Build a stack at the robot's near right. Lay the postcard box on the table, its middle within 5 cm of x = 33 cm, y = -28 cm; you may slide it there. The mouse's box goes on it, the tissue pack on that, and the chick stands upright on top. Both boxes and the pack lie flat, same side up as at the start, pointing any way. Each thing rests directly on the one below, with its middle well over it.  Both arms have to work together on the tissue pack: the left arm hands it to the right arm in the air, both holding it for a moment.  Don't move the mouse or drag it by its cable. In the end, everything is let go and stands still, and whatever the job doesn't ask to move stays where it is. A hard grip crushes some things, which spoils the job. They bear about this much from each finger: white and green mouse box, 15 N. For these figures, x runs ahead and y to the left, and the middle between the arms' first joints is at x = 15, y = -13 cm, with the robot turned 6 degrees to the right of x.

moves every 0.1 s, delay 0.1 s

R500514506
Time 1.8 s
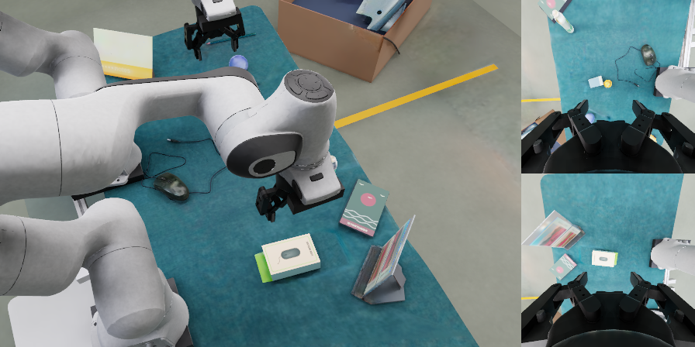C556 R519692357499600498408498461085e412606312 L474691470501600500407501462085e363607428

R500528511500502500500
R500534514
R501531514501502500500
R501528514
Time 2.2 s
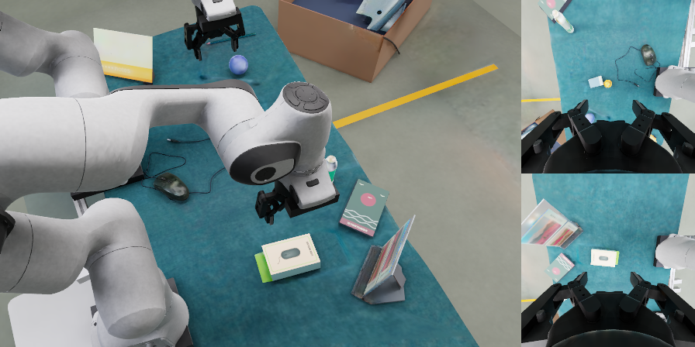C556 R519704362499600498407498463085e417604314 L474691470501600500407501462085e363607428

R500534515501502499500
R500524510
R500522510500502499500
R500524511
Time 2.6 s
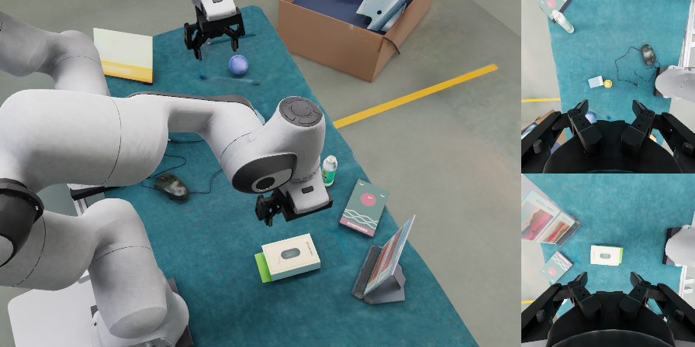C556 R518715366500600498406499466085e424601318 L474691470501600500407501462085e363607428

R500536516500502500500
R500526511
R501520510501502500500
R500523511
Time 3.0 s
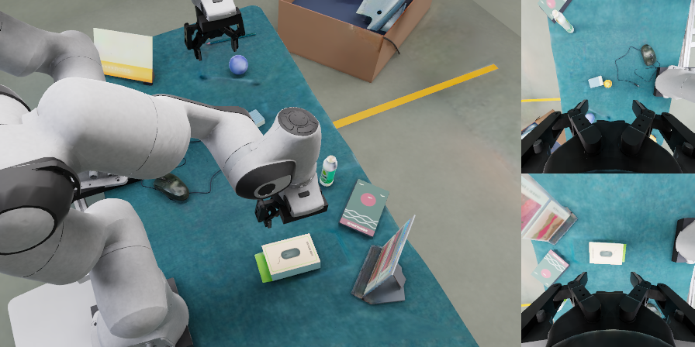C556 R518724370500600499405499468085e432599322 L474691470501600500407501462085e363607428

R500536515501502500500
R501526511
R501522509
R500524510500502500500
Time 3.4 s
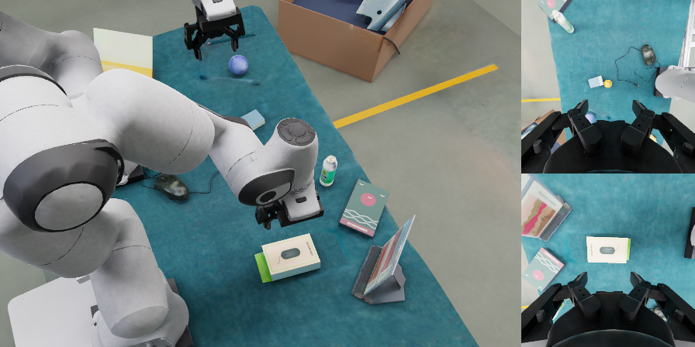C556 R518736375500600500405499470085e445599329 L474691470501600500407501462085e363607428

R499535513
R501526510
R503516505
R502513502
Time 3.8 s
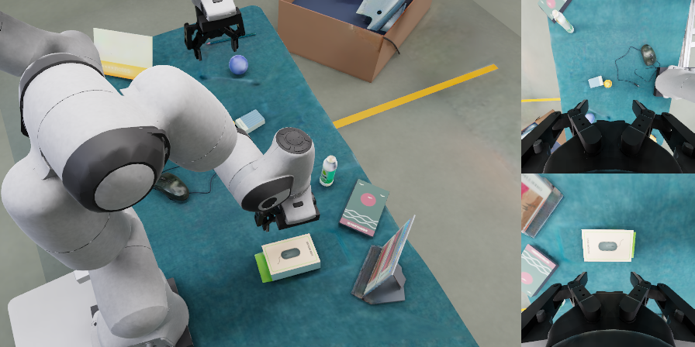C556 R518745378499600500404499471085e454600333 L474691470501600500407501462085e363607428

R500518502500501499500
R501517503
R501511502
R500508501
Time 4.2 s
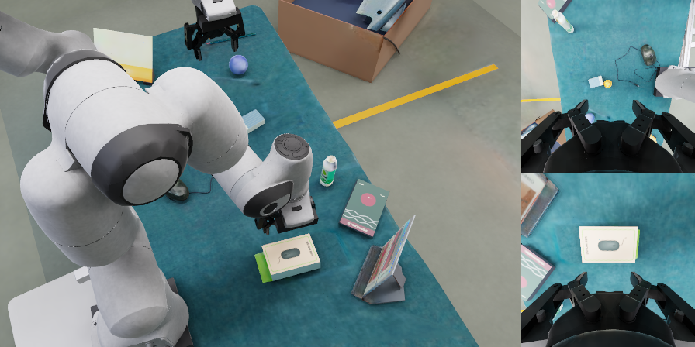C556 R518752378500600500404500472085e459601336 L474691470501600500407501462085e363607428

R501507501
R501508502
R501508502
R501508501
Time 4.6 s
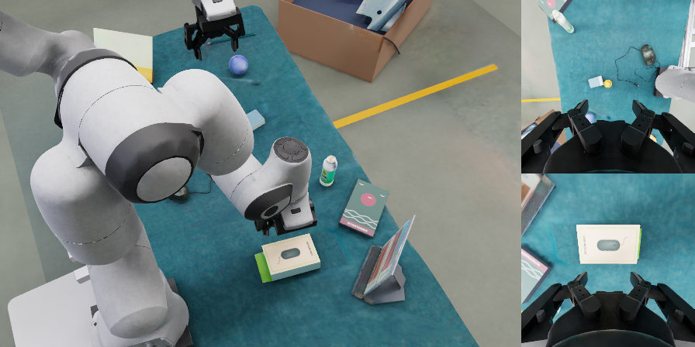C556 R518755379500600500404500472085e462602337 L474691470501600500407501462085e363607428

R501505500
R502502500
hold
hold
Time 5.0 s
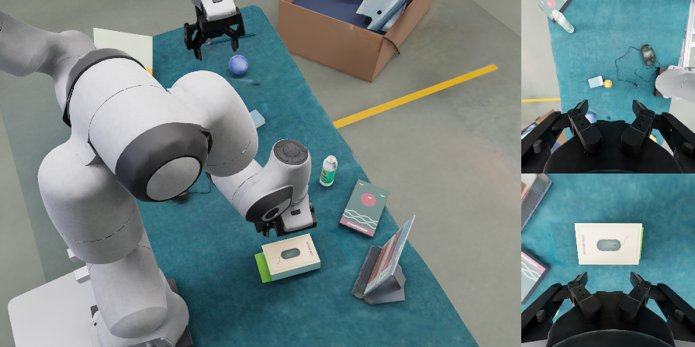C556 R518756379500600500404500472085e464602338 L474691470501600500407501462085e363607428

hold
hold
R500512500
R500524500
R501530497
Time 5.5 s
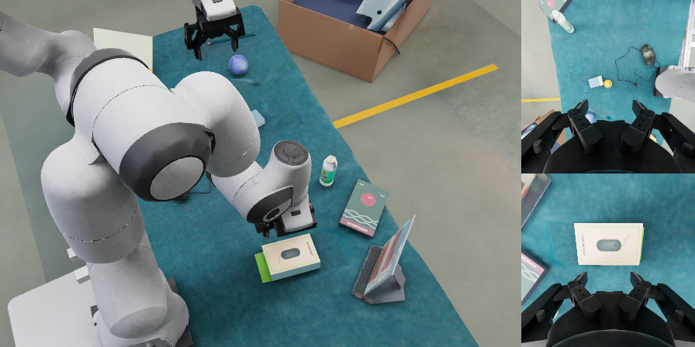C556 R518762378500600499404499472085e469605340 L474691470501600500407501462085e363607428

R503526494
R506511485
R508503479
R505498484
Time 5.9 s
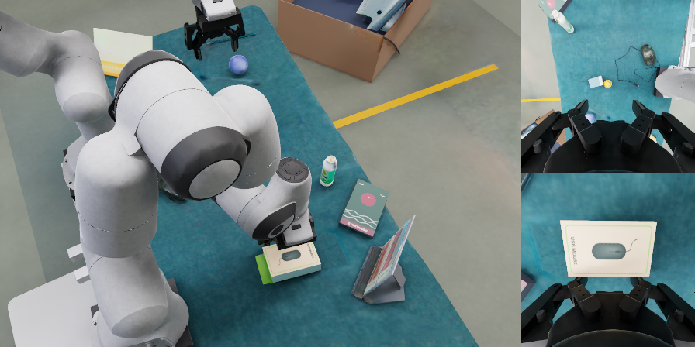C556 R520767372500600499404500472085e477608342 L474691470501600500407501462085e363607428

R504498486
R502499489
R504499484
R503499489
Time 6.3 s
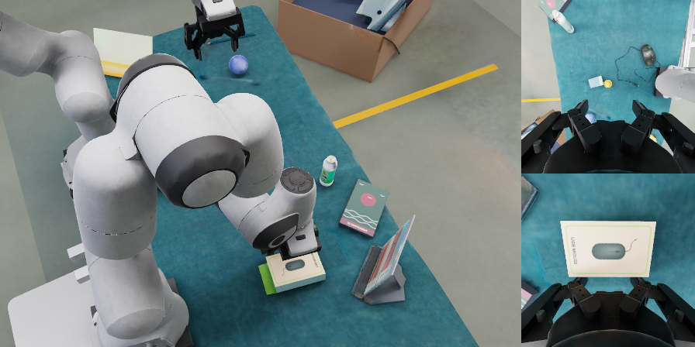C556 R522767366500600499404500472085e477607339 L474691470501600500407501462085e363607428

R501499493
R500499495
R502499492
R502499492
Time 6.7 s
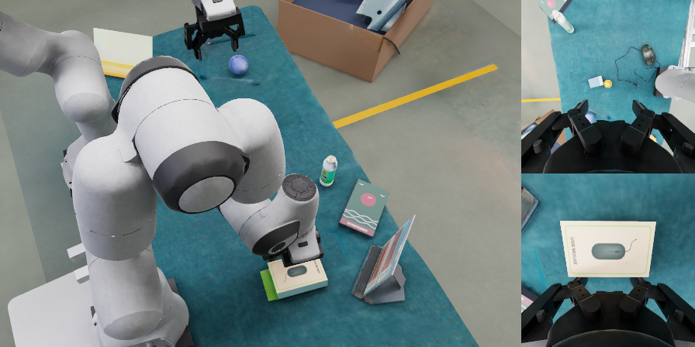C556 R522767364500600500404500472085e477607338 L474691470501600500407501462085e363607428

R502499493
R501499493
R502499493
R501499496
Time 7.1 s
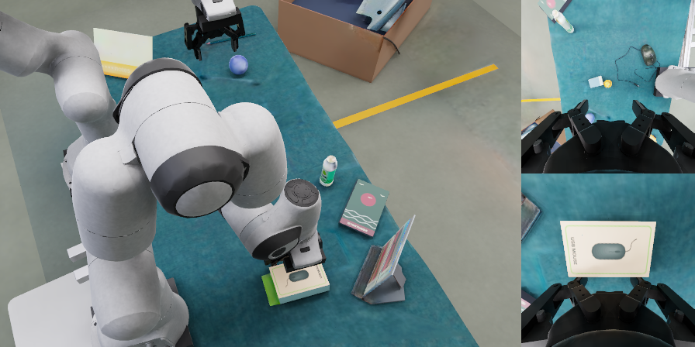C556 R523767361500600500404500472085e477607337 L474691470501600500407501462085e363607428

hold
hold
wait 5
R504487513
R509473525
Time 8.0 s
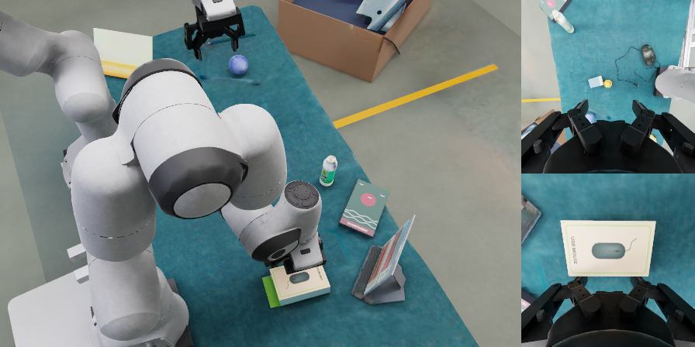C556 R524764364501600500404501472085e474606337 L474691470501600500407501462085e363607428

R517466535500496501500
R522471534500492501500
R527489527500488501500
R528499521499484501500
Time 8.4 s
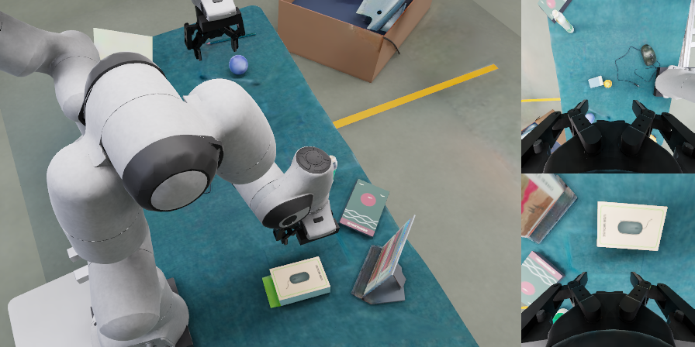C556 R532753377501600501408501461085e470604337 L474691470501600500407501462085e363607428

R529505518499483501500
R530503519500483501500
R529501519500483501500
R528502518499483500500
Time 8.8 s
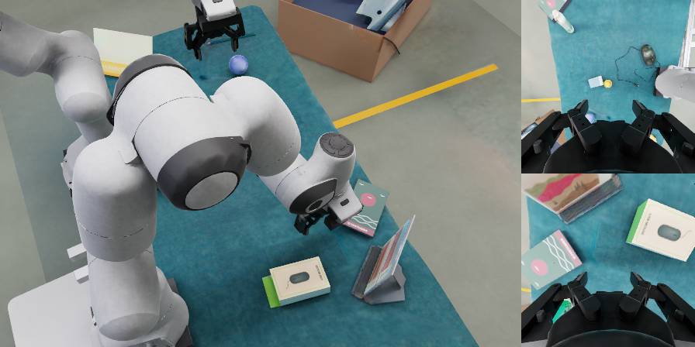C556 R543755385500600501421500438085e479608340 L474691470501600500407501462085e363607428

R529503518499483500500
R529503519500483500500
R530503519500482501500
R530502517499482501500
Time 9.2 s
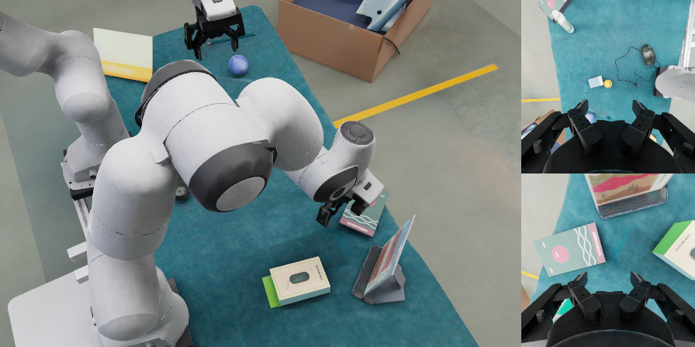C556 R556755394500600500443500418085e488614342 L474691470501600500407501462085e363607428

R530503515499483501500
R531502515500483500500
R531503514500483500500
R532503513499483500500
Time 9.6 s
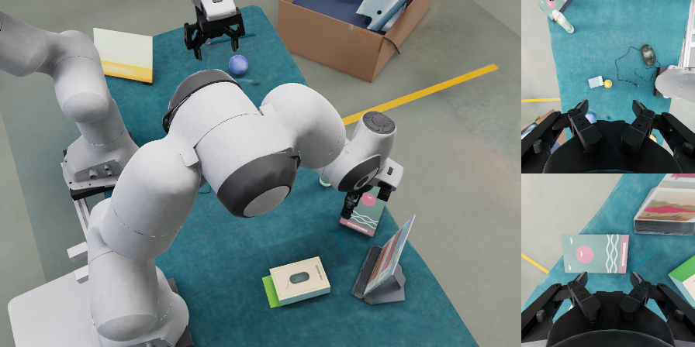C556 R568756401500600500467501406085e495621344 L474691470501600500407501462085e363607428

R530502511499484501500
R526502508499487501500
R521502505500490500500
R512502502500494500500
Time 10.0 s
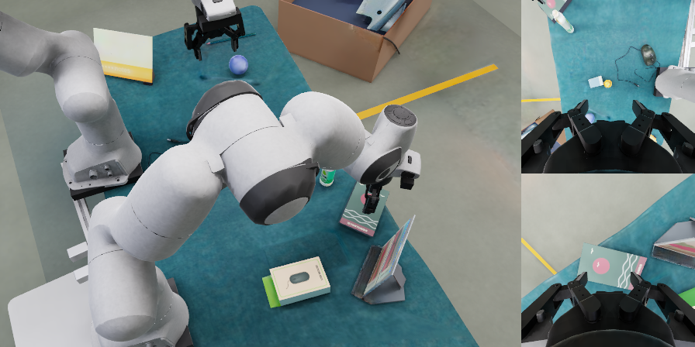C556 R577756404500600500484500401085e501626344 L474691470501600500407501462085e363607428

R509501502500495500500
R510501501499495500500
R513501502499495500500
R510503502499496501500
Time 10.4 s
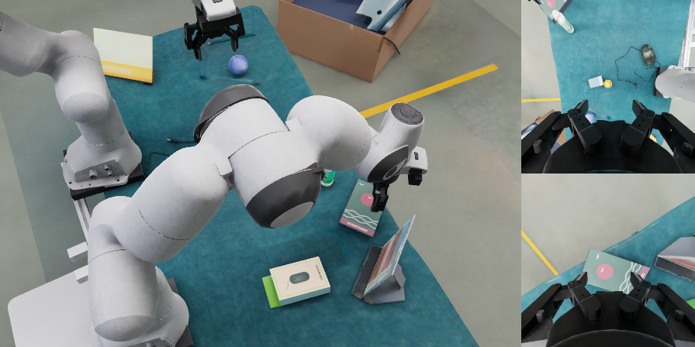C556 R580756405500600500491500400085e503628345 L474691470501600500407501462085e363607428

R509502502500497501500
R508501501500496500500
R508501500500496500500
R507501500499497500500
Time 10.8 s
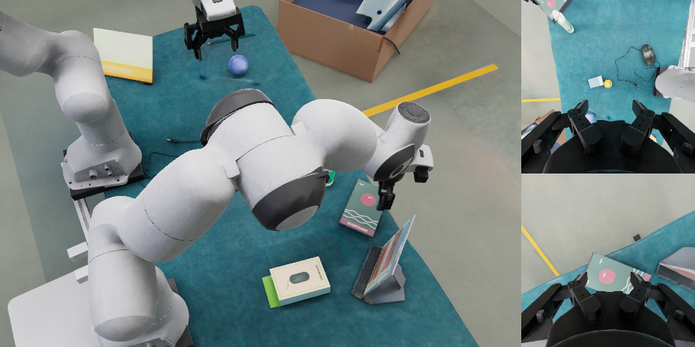C556 R583757406500600500496500400085e504630345 L474691470501600500407501462085e363607428

R505501500
R503501500
R501501499
R501502498
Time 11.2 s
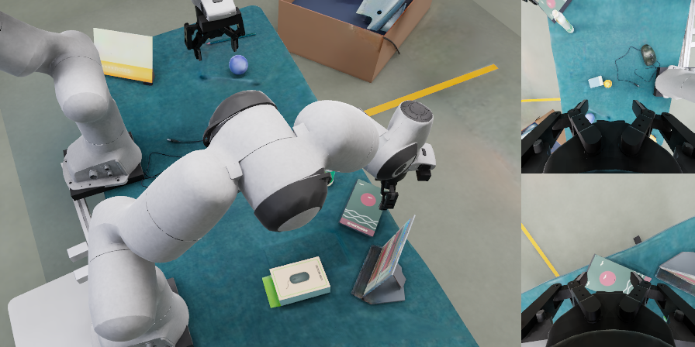C556 R584757407500600500498500400085e505631345 L474691470501600500407501462085e363607428

R502501498
R502501498
R502501499
hold
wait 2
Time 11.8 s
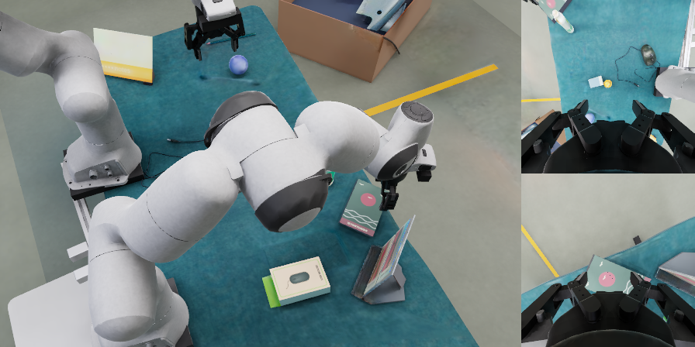C556 R585757407500600500497500400085e507634346 L474691470501600500407501462085e363607428

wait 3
R510510504
R521519507
R523521508
R512523504
R503524501
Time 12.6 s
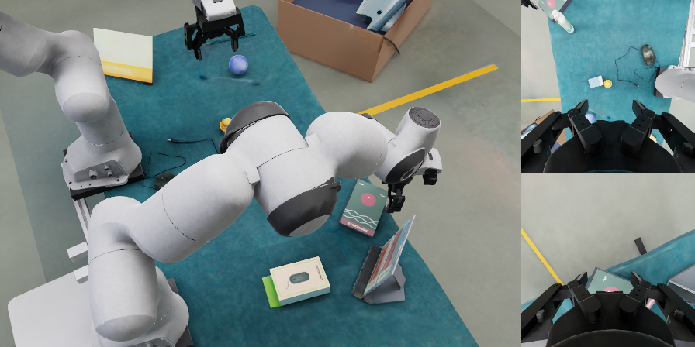C556 R591765409500600500497500400085e510640347 L474691470501600500407501462085e363607428

R493517497
R488507495
R475496489500501500500
R463497485500502501500
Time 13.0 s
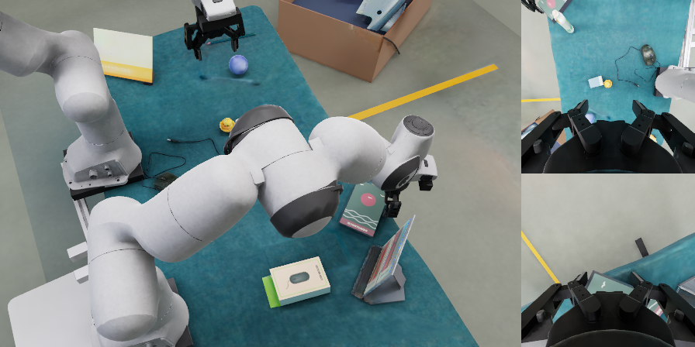C556 R584770406499600499496499400085e510639347 L474691470501600500407501462085e363607428

R471499488
R472500488501502500500
R470499487500503500500
R466498486500503500500
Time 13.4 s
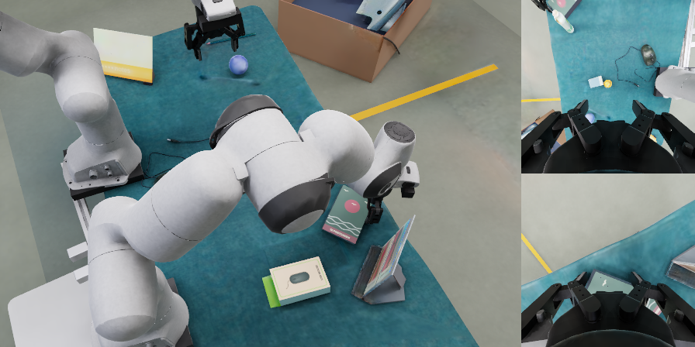C556 R572770401499600499493499400085e505631345 L474691470501600500407501462085e363607428

R465498486501503499500
R467499486501503499500
R467500486500503500500
R467499487
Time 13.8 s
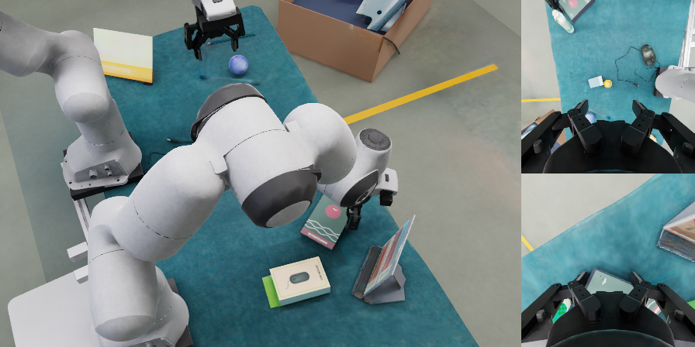C556 R560769396499600500489500401085e500624344 L474691470501600500407501462085e363607428

R467499488500502499500
R467499488501503499500
R465499487
R466499487500502500500
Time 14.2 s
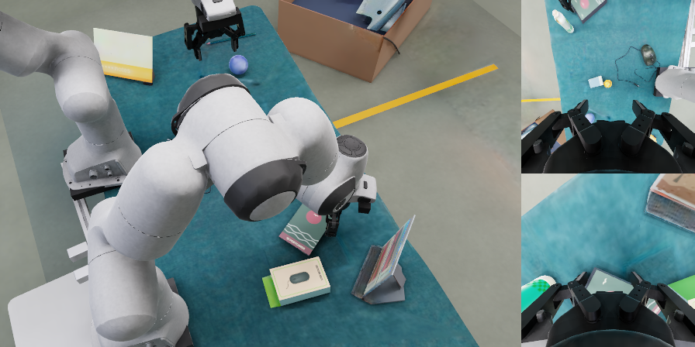C556 R545769391499600500486500401085e493618343 L474691470501600500407501462085e363607428

R467498489
R466499490
R466499490
R466499489
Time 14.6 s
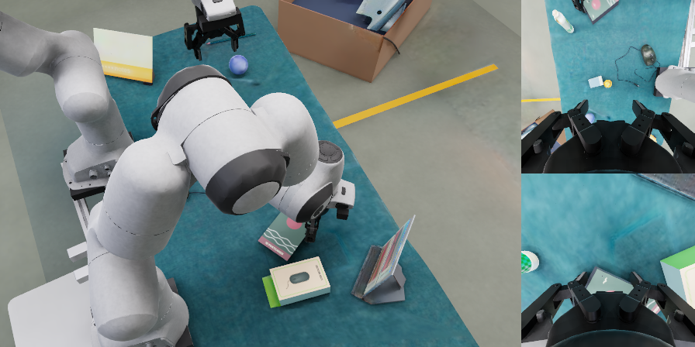C556 R533769388499600500485500401085e488614342 L474691470501600500407501462085e363607428

R466499489
R466498490
R467498491
R466498491
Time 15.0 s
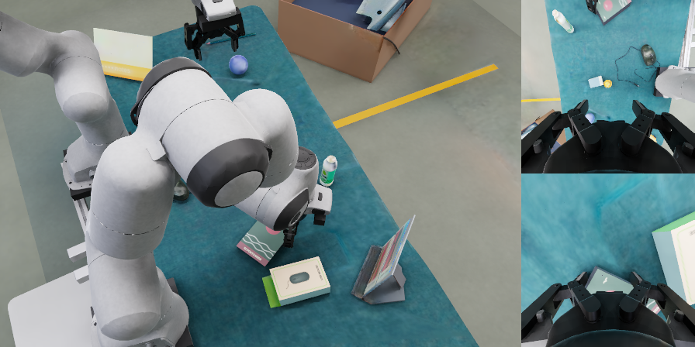C556 R518769384499600500485500401085e481610343 L474691470501600500407501462085e363607428

R466499491
R468499492
R480499495
R486499496
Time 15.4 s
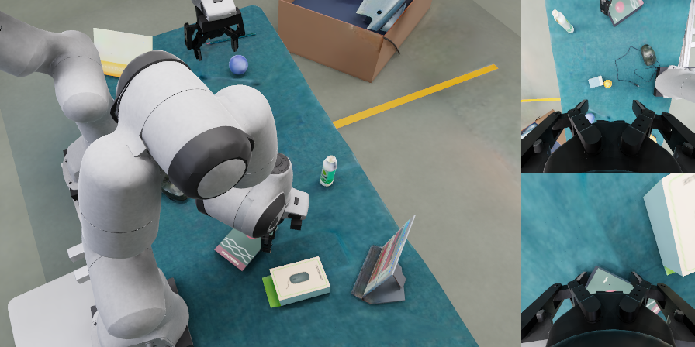C556 R507769382499600500485500401085e477608343 L474691470501600500407501462085e363607428

R487499496
R482499495
R485499496
R491499497
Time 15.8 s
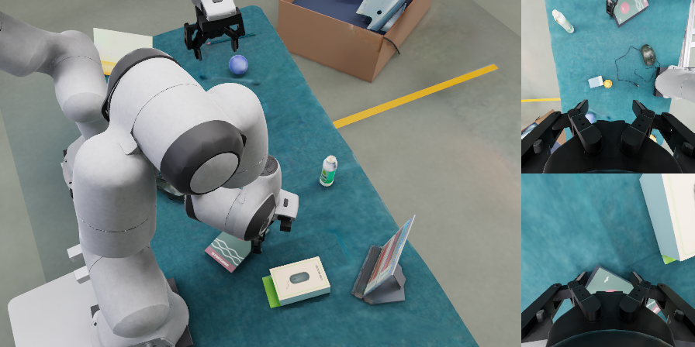C556 R501769380499600500485500401085e474607344 L474691470501600500407501462085e363607428

R492500497
R491499497
R491499497
R492499497
